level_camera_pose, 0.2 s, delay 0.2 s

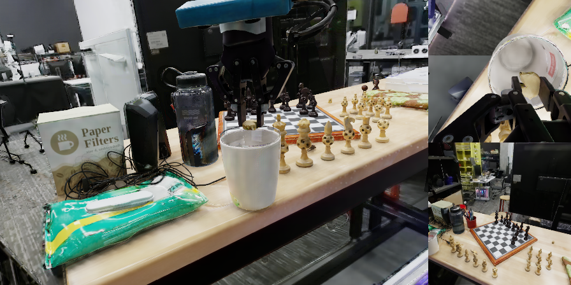R 49 116 441, 0 100 0, -91 0 41, 27. Camera 266, -3 33 94, 100 9 0
R512529360500600500409500541027

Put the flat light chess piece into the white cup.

R512538360500600500409500541000
